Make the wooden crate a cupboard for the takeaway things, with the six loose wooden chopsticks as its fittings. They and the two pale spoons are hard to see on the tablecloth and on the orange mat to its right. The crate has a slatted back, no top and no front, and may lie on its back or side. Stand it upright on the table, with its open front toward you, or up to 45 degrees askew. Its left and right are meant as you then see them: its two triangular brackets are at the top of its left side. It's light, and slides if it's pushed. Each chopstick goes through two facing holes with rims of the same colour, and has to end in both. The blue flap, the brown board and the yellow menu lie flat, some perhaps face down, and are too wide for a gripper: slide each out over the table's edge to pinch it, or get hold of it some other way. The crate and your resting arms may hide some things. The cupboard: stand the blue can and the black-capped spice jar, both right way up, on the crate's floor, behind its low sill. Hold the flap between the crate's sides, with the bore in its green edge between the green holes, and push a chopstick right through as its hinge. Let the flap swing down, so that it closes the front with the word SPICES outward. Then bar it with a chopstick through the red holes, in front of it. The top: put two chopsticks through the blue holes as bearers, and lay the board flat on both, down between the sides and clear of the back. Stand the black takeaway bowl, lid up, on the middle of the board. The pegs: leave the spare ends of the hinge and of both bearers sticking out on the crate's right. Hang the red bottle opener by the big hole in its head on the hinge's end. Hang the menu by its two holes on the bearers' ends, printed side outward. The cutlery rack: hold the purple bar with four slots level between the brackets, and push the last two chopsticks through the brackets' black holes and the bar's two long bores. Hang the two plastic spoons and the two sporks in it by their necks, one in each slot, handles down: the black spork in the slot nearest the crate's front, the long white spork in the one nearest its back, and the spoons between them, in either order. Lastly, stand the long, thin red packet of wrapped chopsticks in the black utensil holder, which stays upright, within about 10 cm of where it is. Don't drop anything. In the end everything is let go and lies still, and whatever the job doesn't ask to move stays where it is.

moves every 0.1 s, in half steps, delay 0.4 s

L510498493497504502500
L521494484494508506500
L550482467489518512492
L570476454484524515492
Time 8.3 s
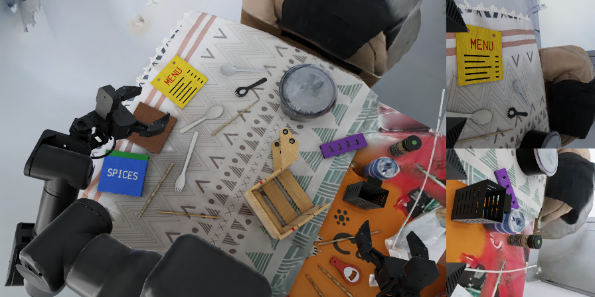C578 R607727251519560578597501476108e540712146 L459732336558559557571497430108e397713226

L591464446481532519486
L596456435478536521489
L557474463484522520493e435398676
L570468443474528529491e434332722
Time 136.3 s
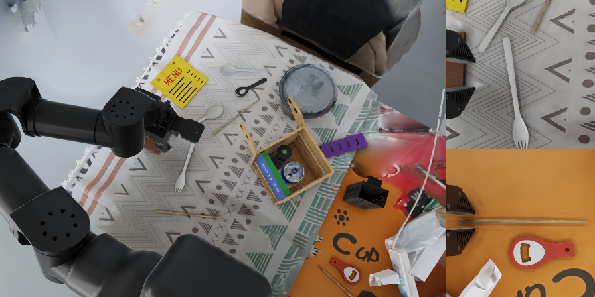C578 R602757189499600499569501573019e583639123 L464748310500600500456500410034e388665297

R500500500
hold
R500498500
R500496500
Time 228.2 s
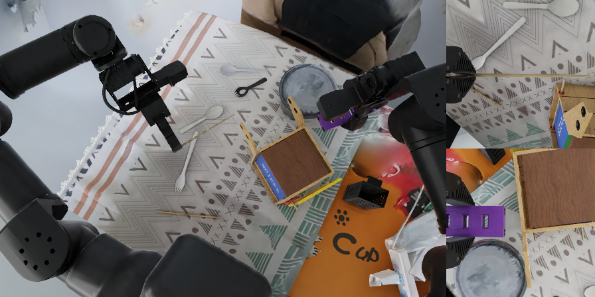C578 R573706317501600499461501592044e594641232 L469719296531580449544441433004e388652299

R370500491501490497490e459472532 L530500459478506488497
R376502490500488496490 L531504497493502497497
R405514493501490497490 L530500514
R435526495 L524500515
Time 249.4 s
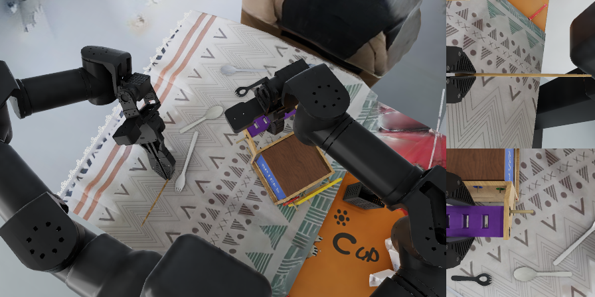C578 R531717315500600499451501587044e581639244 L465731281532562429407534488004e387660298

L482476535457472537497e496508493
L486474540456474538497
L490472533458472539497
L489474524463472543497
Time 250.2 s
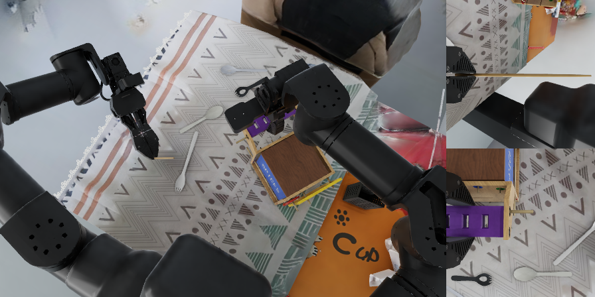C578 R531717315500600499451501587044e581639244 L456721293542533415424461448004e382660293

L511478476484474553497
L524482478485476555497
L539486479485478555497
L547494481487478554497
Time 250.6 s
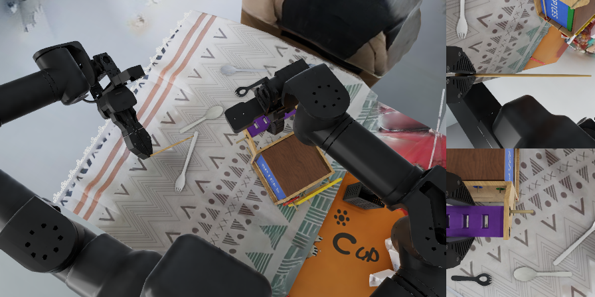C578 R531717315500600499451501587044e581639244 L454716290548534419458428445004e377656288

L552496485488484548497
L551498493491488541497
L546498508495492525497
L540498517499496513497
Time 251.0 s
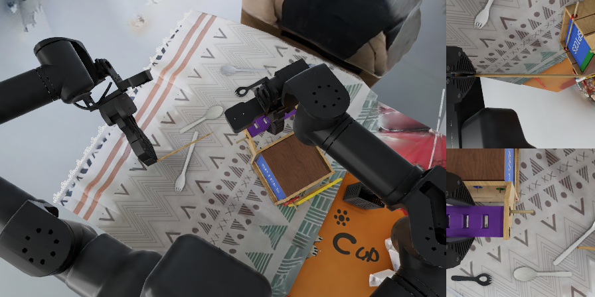C578 R531717315500600499451501587044e581639244 L461715286547544424502413451004e377654288

L533500517499498506497
L527498516
L517498511
L512500507
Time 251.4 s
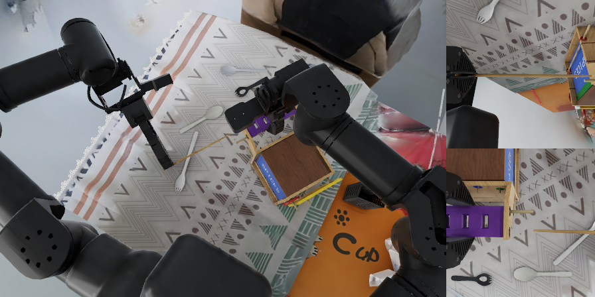C578 R531717315500600499451501587044e581639244 L470715286542550424524413456004e386653297

L507500503
hold
hold
hold
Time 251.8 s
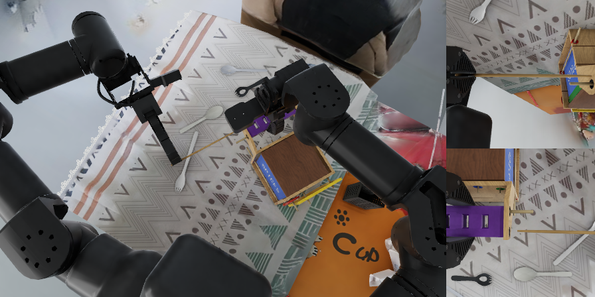C578 R531717315500600499451501587044e581639244 L474715288541550424524413456004e390653300

R502498499501502502490 L506500506
R503498501 L511502510
L507502507
hold
hold
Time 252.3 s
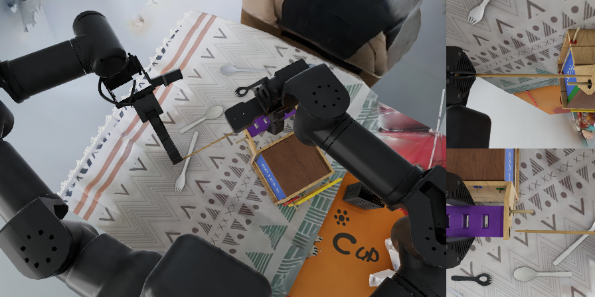C578 R531717315500600500451500587044e581639243 L475715288542550424524413457004e390653301

hold
hold
hold
hold
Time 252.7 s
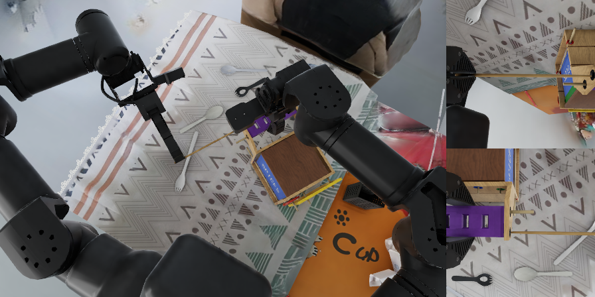C578 R531717315500600500451500587044e581639243 L476715289542550424524413456004e391653302

hold
L503500501
L506502501
L507500503
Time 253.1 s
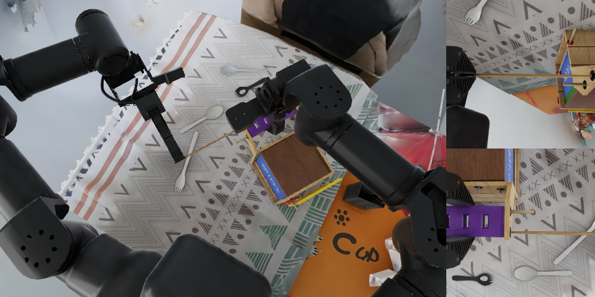C578 R531716315500600500452500588044e581639243 L476715289542550424524413456004e392653302

L508500505
L509500503
L510498505
L510498505
L510498505e508486505
L510500505e508484505
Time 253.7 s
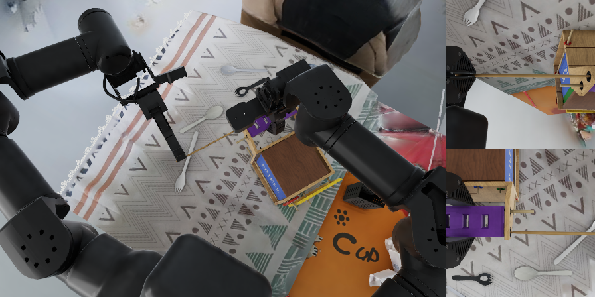C578 R531716315500600500452500588044e581639243 L477715290542550424524413456004e393653303

L509500506
L505500504
hold
hold
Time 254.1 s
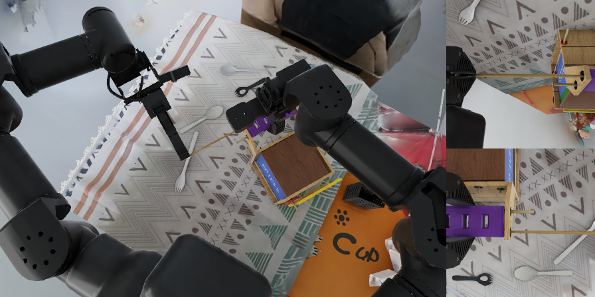C578 R531716315500600500452500588044e581639243 L479715291542550424524413456004e395652304

hold
R498500501 L504498502
R498500501499500498490 L509498503
L521500510
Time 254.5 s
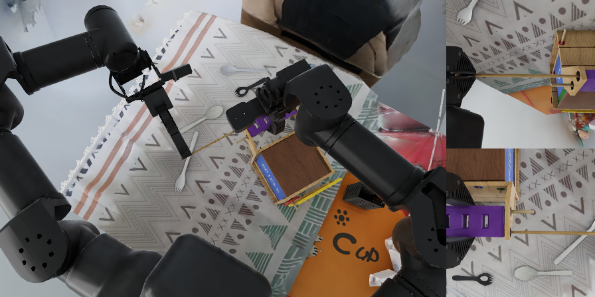C578 R531716315500600500452500588044e581639243 L480715291542550424524413456004e396652305

L529500515
L536498519
L540498522
L544500524
L546500523e546484520
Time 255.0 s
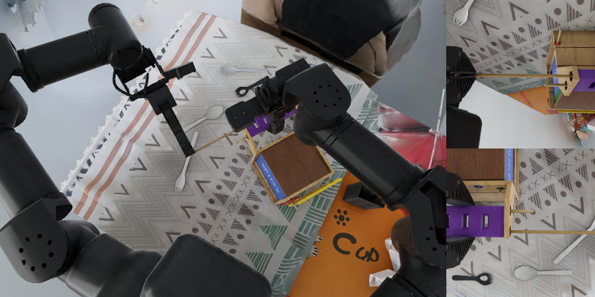C578 R531716316500600500452500588044e581639243 L483715294541550424524413456004e400651307

L546498523e547482517
L542498525
L543498527
L542500525
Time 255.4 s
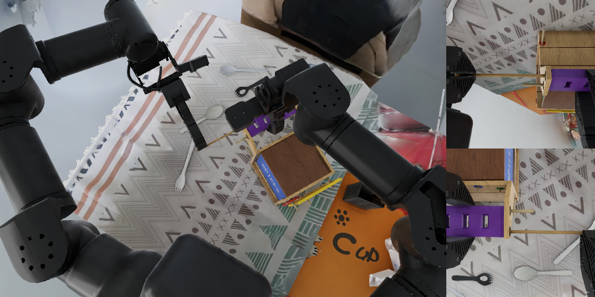C578 R531717315500600499452501588044e581639244 L492715298542549424524413457004e409651311

L540500522
L536500519
L523500514
L515500509e518486502
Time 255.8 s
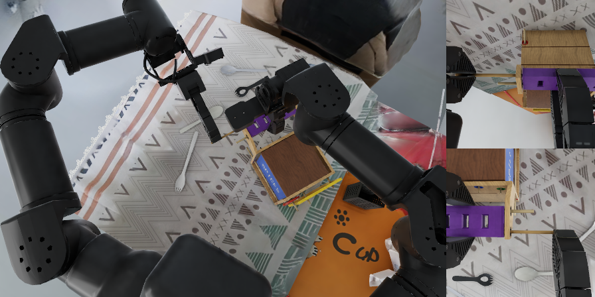C578 R531716316500600499452501588044e581639244 L501715303541550424524413456004e418649314

L508500505e507486500
hold
hold
hold
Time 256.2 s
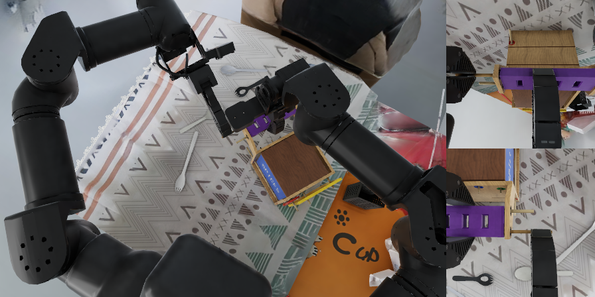C578 R531716316500600499452501588044e581639244 L506715306542549424524413457004e425648315

hold
R499500498 L503500501500498500497
R499502498501498502490 L506500501
L507500503
L508500505
L508500505
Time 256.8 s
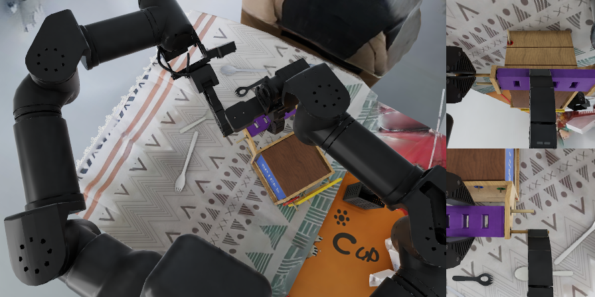C578 R531716316500600499452501588044e581639243 L507715306542550424524413456004e426647315

L508500505
L509500503e514488500
L510500505e516486502
L510500508
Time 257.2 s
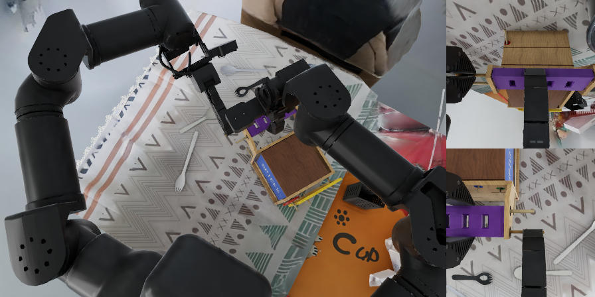C578 R531717316500600500451500587044e581639243 L508715307542550424524413456004e428647316

L512500507
L508500505
hold
hold
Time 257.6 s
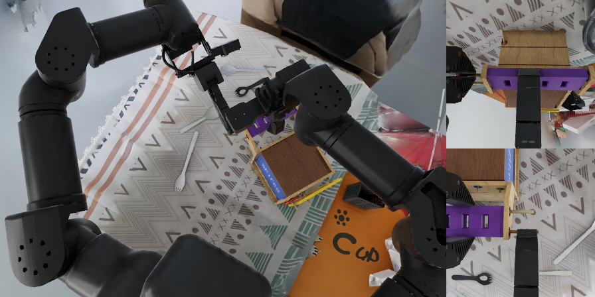C578 R531717315500600500451500587044e581639243 L510715308542550424524413457004e430646316

hold
L500500500502500499514
hold
L499500498500500500513
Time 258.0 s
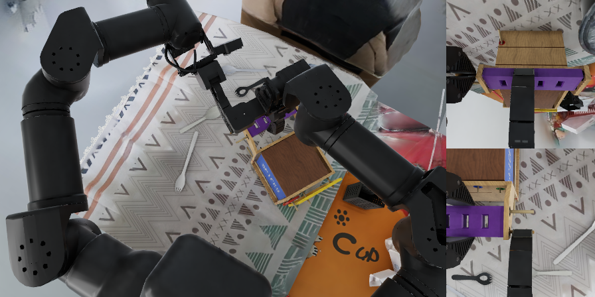C578 R531717316500600500451500587044e581639243 L511715308542550424524413457004e432646316

L499500498500500500507
hold
hold
L487490509
L474480519e493480497
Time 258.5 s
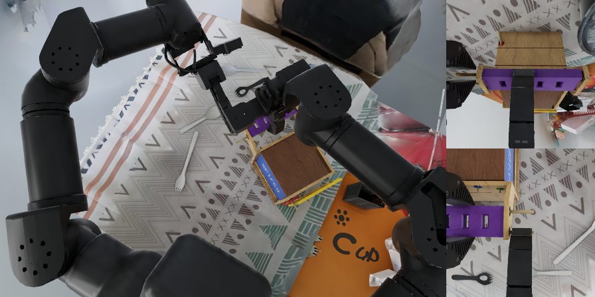C578 R531717316500600500451500587044e581639243 L511715309542550425524414456017e431646316

L465480520e483478496
L461488513
L470492505
L479494501
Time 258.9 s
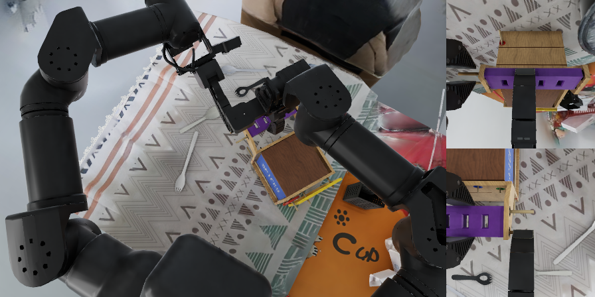C578 R531717316500600500451500587044e581639243 L509713310543549424524413457018e430645316

L490498499
L496500500
hold
hold
